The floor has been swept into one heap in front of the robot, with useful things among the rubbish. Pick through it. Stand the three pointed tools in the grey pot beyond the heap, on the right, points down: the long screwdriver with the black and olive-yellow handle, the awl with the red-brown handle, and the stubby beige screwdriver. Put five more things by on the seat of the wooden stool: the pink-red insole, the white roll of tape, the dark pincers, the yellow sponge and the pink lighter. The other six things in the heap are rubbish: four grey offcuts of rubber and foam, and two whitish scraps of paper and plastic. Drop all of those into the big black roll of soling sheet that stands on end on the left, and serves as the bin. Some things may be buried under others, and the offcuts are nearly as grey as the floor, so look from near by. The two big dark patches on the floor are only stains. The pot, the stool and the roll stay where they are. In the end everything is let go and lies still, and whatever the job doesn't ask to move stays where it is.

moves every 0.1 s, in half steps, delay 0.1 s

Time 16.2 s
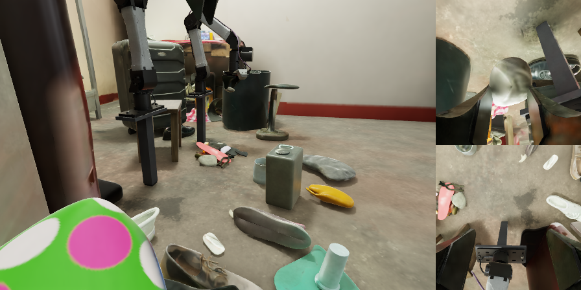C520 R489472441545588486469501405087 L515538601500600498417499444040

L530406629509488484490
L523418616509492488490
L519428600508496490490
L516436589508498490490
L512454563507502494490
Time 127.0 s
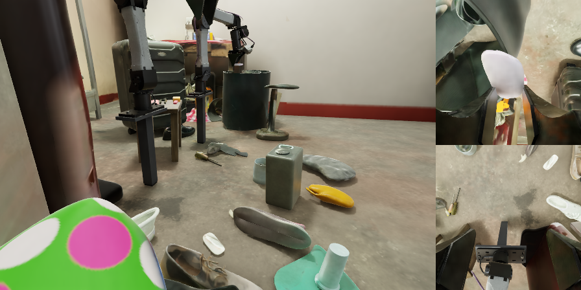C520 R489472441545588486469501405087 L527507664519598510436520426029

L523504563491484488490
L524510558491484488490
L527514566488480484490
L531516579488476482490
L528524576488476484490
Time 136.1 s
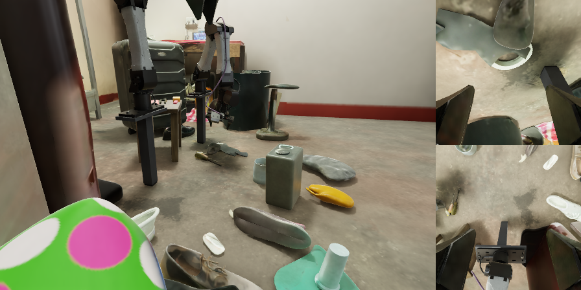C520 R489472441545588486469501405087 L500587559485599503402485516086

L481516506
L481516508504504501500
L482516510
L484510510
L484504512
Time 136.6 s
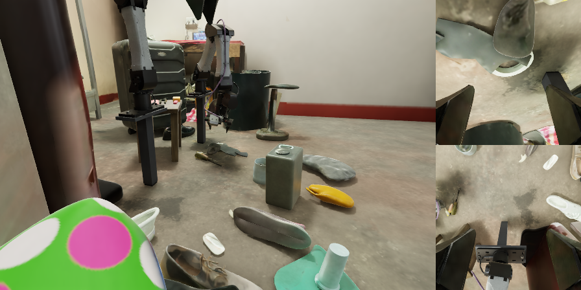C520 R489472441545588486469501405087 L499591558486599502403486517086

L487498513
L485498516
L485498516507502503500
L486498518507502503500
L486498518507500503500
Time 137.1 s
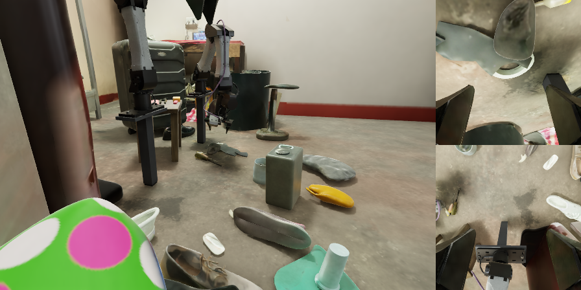C520 R489472441545588486469501405087 L498591557486599502403486518086

L488498517507500503500
L490498519505500503500
L492498518
L492498518
L496498511
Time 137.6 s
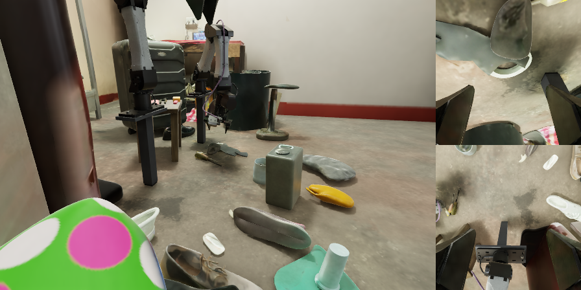C520 R489472441545588486469501405087 L497591558486599503403485518086

L497498507
L499498504
L501498504
hold
hold
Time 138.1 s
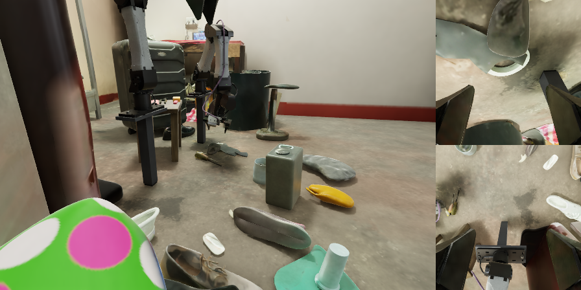C520 R489472441545588486469501405087 L497591560485599504403485518086

hold
hold
L495524497498498492500
L489550498497496486500
L487572497495494477500
L490584492493492469500
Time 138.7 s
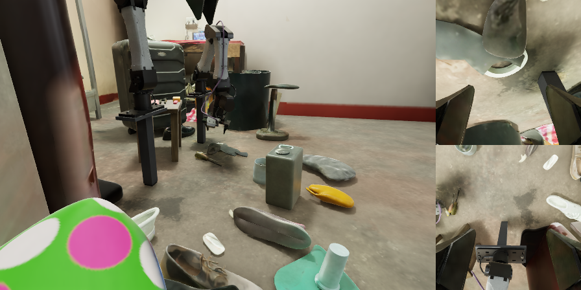C520 R489472441545588486469501405087 L494594561485599506403484517086

L505578478489492470500
L519572467486490475500
L528560463485492481500
L529554458486494483500
L527536459486496485500
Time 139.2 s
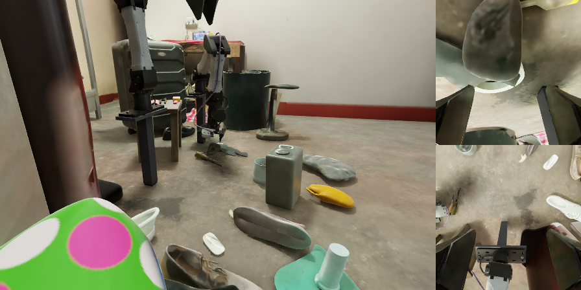C520 R489472441545588486469501405087 L490607565492599508402491516086

L524522464487496487500
L522512470489496488500
L519512475491496490500
L517510478493496489500
L517510478493496489500
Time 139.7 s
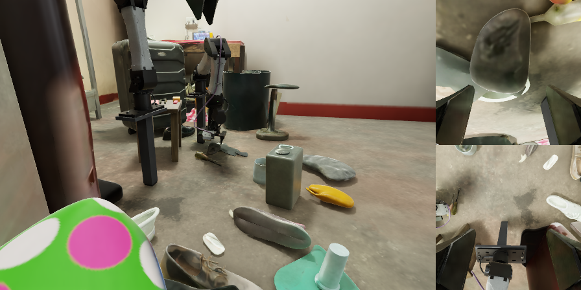C520 R489472441545588486469501405087 L492610562494600505401493516086

L516518480494498491500
L511522485494498493500
L505526493
L502526498
L503526495
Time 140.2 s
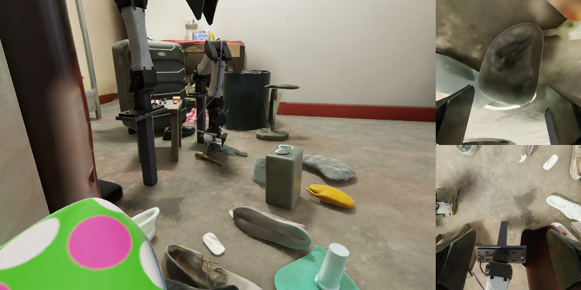C520 R489472441545588486469501405087 L493613561498600502401497514086

L503524493
L503516493
L503508493
L503508493500502500460
L501508494500502500460
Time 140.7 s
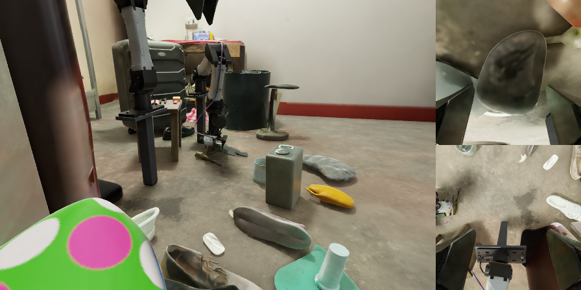C520 R489472441545588486469501405087 L494616560499600502401499514079

L498506498498502502460
L493504506501502504460
L493504506501502504460
L493502506500502502460
L493490506
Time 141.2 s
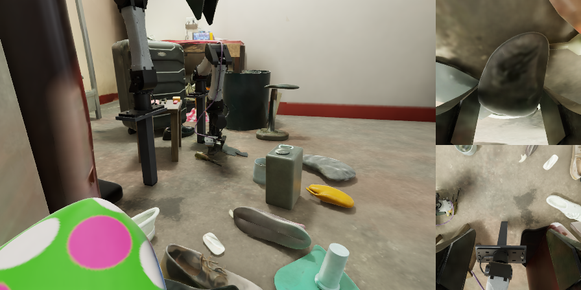C520 R489472441545588486469501405087 L495616559500600501401500514067

L493478506
L496458499
L496438501
L496412499
L499396488
L501382485
L499374494
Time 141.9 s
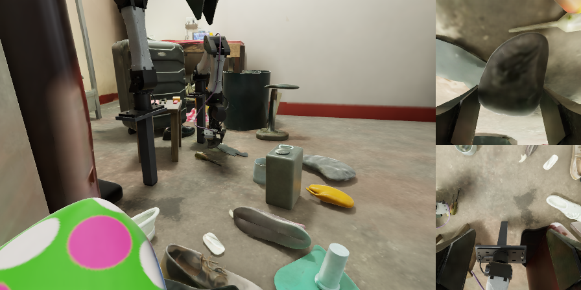C520 R489472441545588486469501405087 L495606559501600500401501514067

L494408508505500503490
L491444516507500505490
L487476525510500506490
L488484521510502506490
L492484512505502505490
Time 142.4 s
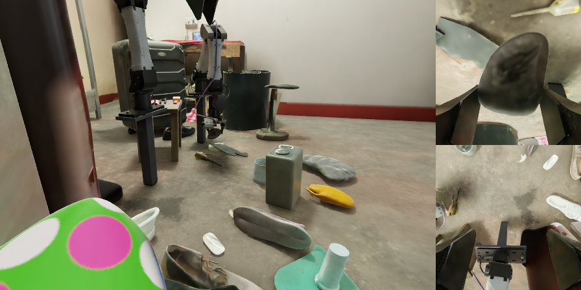C520 R489472441545588486469501405087 L495594558500600500401500514067

L494484508
L497484503
L500486498
L501492496
L502496498
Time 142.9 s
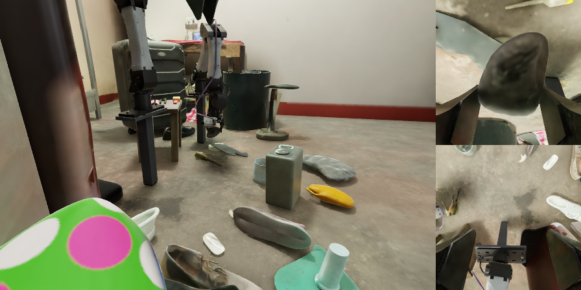C520 R489472441545588486469501405087 L494592560498600502401498514067

hold
hold
hold
hold
L507470505500496498490
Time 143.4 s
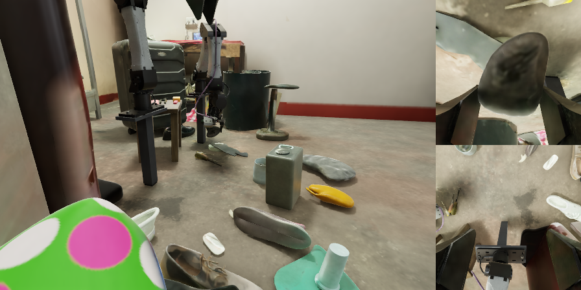C520 R489472441545588486469501405087 L494592560498600502401498515067

L515440511500492498490
L528412534503484497490
L543400560507476496490
L543404599514468497490
L538408622518466498490
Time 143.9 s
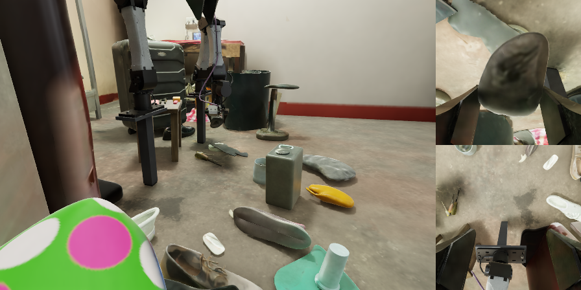C520 R489472441545588486469501405087 L499577562500600497400501505067

L529414635520466499490
L526418638522466499490
L522420641520466499490
L519422643520466499490
L519420643518468500490
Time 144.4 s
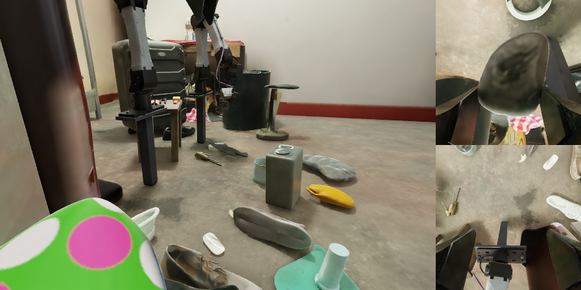C520 R489472441545588486469501405087 L507559584504600500403504477067

L518420640519472502490
L518414633517476502490
L531406624514478499490
L538398619511480493490
L536398619511482493490
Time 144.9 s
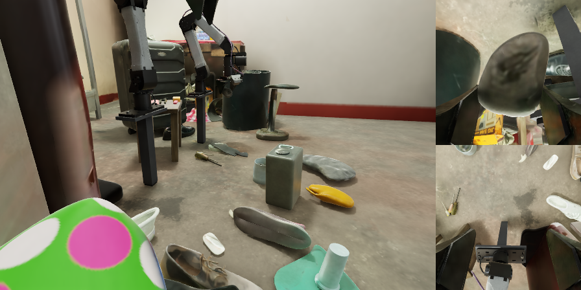C520 R489472441545588486469501405087 L511544609506600506413508451067

L529398618509482494490
L527400619509482494490
L528400621506482492490
L530406620505480493490
L532416622501480494490
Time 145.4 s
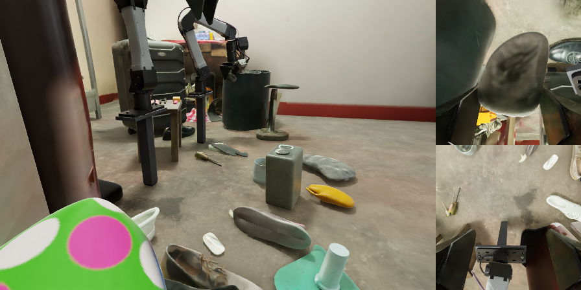C520 R489472441545588486469501405087 L517524633512599511426516435067

L536424621496480491490
L537440608495482489490
L537454596495484489490
L534464585493486489490
L529476565494490491490
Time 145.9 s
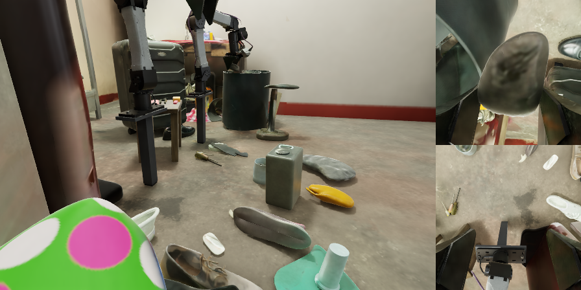C520 R489472441545588486469501405087 L521511655516598512439520423067

L531482571496488491490
L534486576493486489490
L540486593493482487490
L535490580497486488490
L534498578495486487490
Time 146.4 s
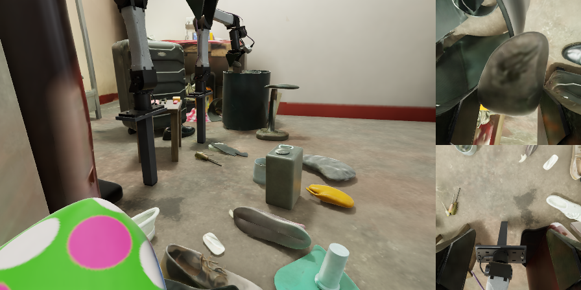C520 R489472441545588486469501405087 L525507669520598510448519417067

L537504580494486485490
L540504593494482483490
L540512591494482483490
L536514578494484485490
L534514566494486485490
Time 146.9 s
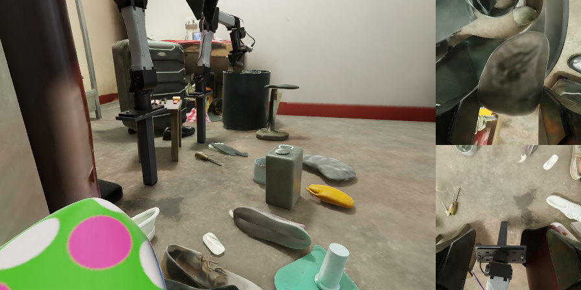C520 R489472441545588486469501405087 L529508682525596508456519412067

L530512559497486486490
L525510546497488488490
L522510542498488490490
L522510542500488490490
L522512544500488490490
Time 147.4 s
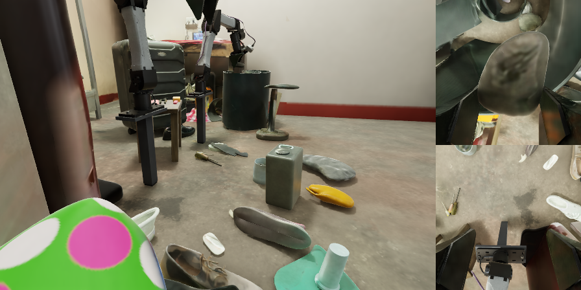C520 R489472441545588486469501405087 L531509687529595506461518410067

L521514545500488490490
L523514548500488490490
L524512550502488489490
L523510546502490491490
L520508541502492491490
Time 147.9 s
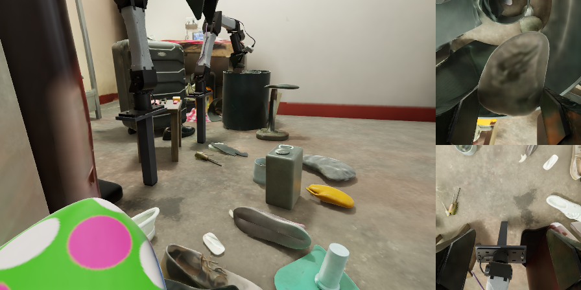C520 R489472441545588486469501405087 L532511690531595505464517408067

L519506537502492491490
L518508533503492493520
L518508533503492493520
L518508533503492493519
L514510525503494495500
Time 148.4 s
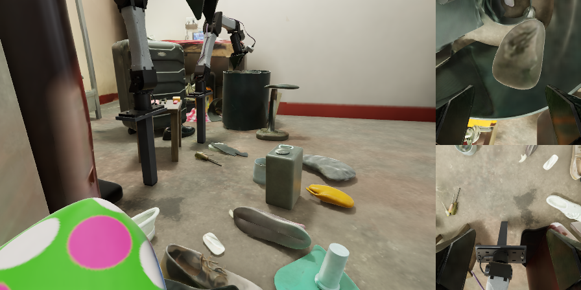C520 R489472441545588486469501405087 L533511692532595505465517408085

L508506519503496495500
L507500513
L504498509
L503500505
hold
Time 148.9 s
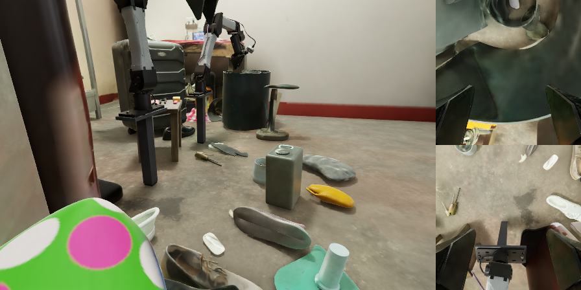C520 R489472441545588486469501405087 L534512694534594507468518407086

hold
hold
hold
L499494469498498502490
L498488439497494505490
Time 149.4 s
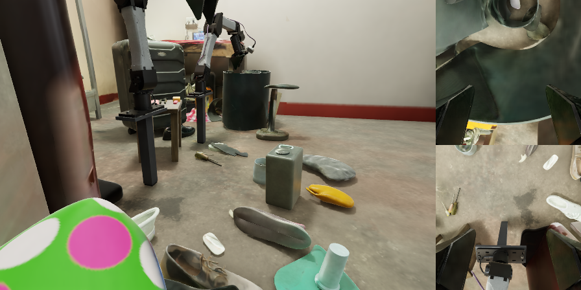C520 R489472441545588486469501405087 L534512695534594507468519407084

L497490441499494504493
L494480421501494506500
L493470415505492505500
L487470409506490507500
L488476402506490507500
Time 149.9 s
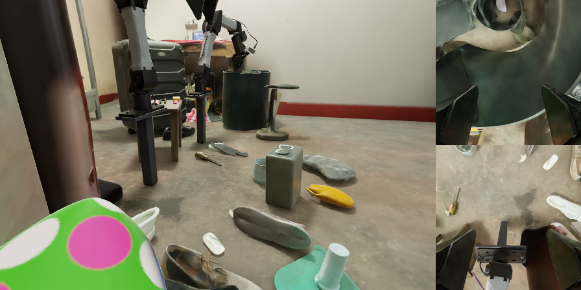C520 R489472441545588486469501405087 L535512683532595504471514405077

L486484405506488509500
L484494403506486509500
L483494434506488507500
L483498434508488506500
L482502432508486506500
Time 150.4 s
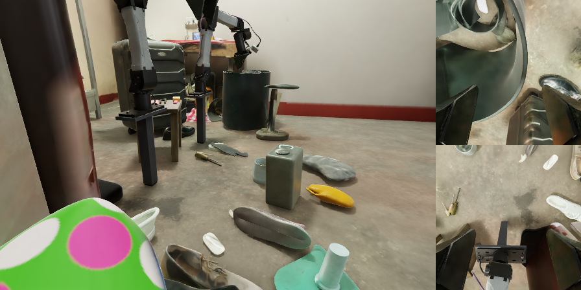C520 R489472441545588486469501405087 L536511666529596505474512404077

L480510412506486509500
L485502434508490506500
L484506438507488505500
L483514436508486506500
L480524421508486506500
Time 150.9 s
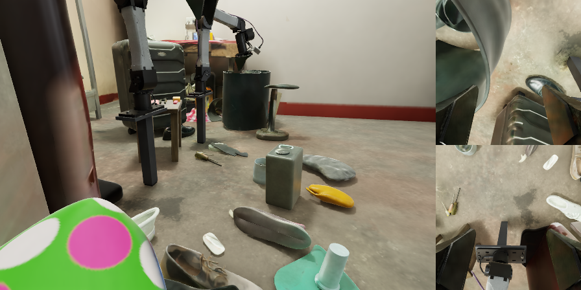C520 R489472441545588486469501405087 L535514652525597506479511403077

L484514440507488505500
L484516446507486503500
L485522444509484502500
L483534428508484506500
L485524444507490505500
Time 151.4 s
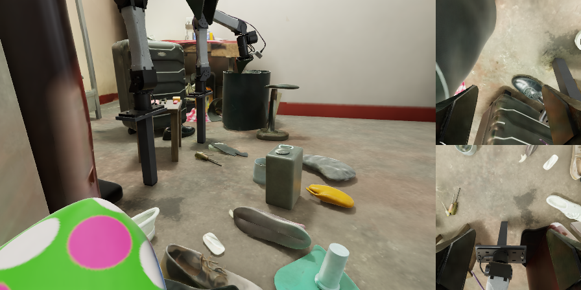C520 R489472441545588486469501405087 L535520638521598506483509402077

L487524452509486502500
L486530450509484502500
L483542436507484503500
L485528452507488503500
L486532458506486501500
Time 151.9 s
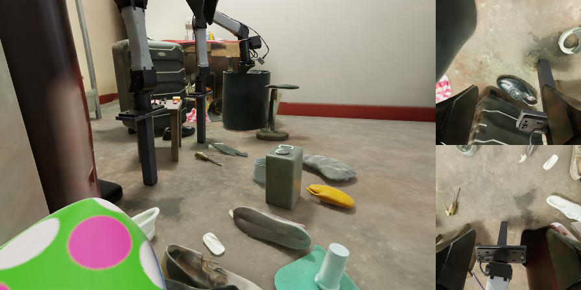C520 R489472441545588486469501405087 L535527625517598505487507401077

L490536455508486500500
L486552440507488503500
L486540456507490503500
L487544462507486505500
L489552460508486506500
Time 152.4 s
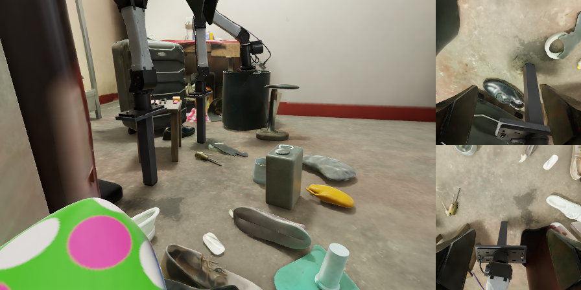C520 R489472441545588486469501405087 L535534614516599505492506401077

L485568446506488509500
L481554461506490507500
L484552465505488505500
L489552460505486505500
L487566445506488507500
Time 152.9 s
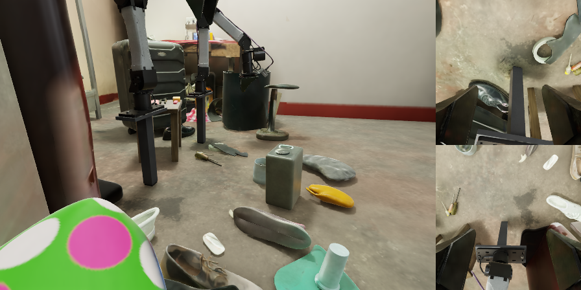C520 R489472441545588486469501405087 L536543604513599504497505400077

L481552461506490507500
L482550465508488506500
L487550460507488505500
L488564447506488507500
L485548462505492505500
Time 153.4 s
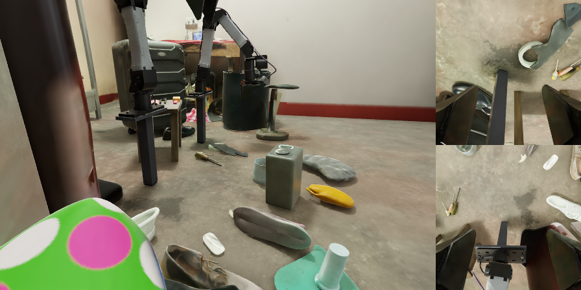C520 R489472441545588486469501405087 L536553593509600504502503400077

L490544463505488503500
L494544456505488503500
L494556440503488505500
L496540456503492503500
L506534454502490500500
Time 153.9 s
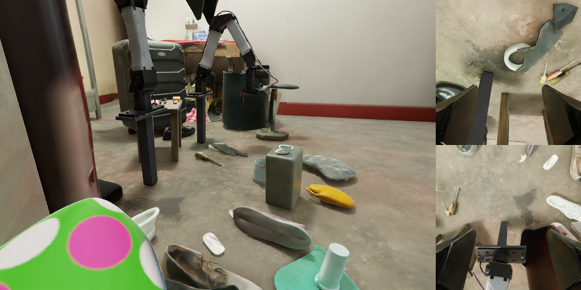C520 R489472441545588486469501405087 L535564583504600504507504400077

L511536448500488498500
L509550434500490502500
L499538451500492502500
L497538451500492502500
L499540449500490502500
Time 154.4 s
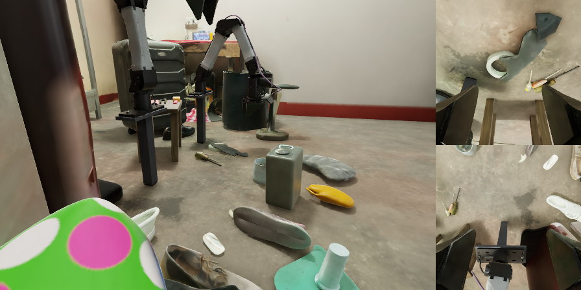C520 R489472441545588486469501405087 L537572573503600503511503401077

L500554436499490504500
L493542452501492504500
L488542458501492504500
L490546455501492504500
L490556449501492504500
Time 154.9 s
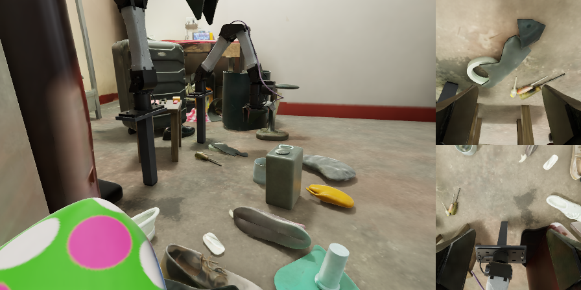C520 R489472441545588486469501405087 L539581562501600501517501402077

L485548460501494504500
L482542475503494503500
L486538485
L489538488
L486536491
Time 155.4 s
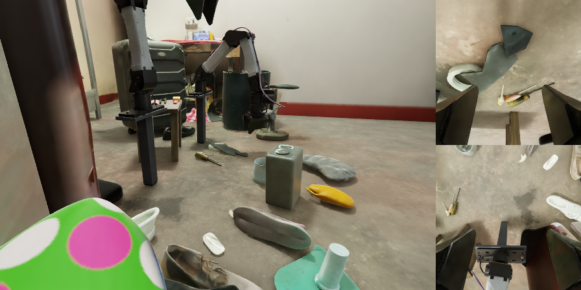C520 R489472441545588486469501405087 L539591555500600500522500402077

L485530495503500503500
L487524495
L487520497
L485520497
L484520500
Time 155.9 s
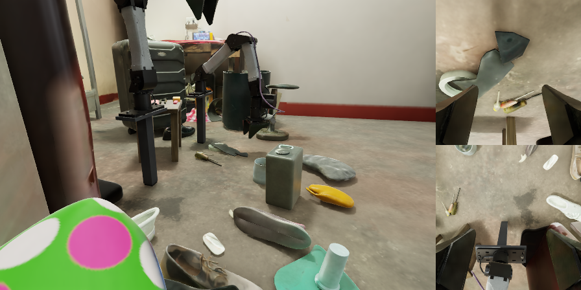C520 R489472441545588486469501405087 L539596554500600499523499403077

L481520498505502503500
L482514500505502503500
L482508502505502503500
L484504504505504503500
L482504504505504503500
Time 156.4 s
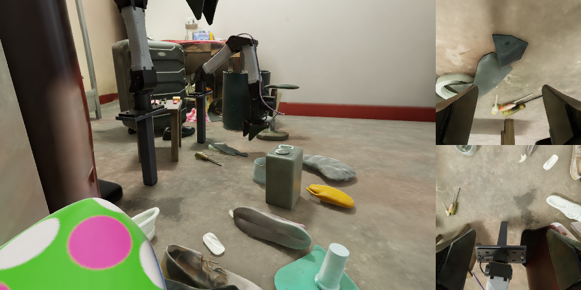C520 R489472441545588486469501405087 L538598553500600499523499403077

L485504506505504503500
L485502507505502503500
L490502509
L490502510
L490502509
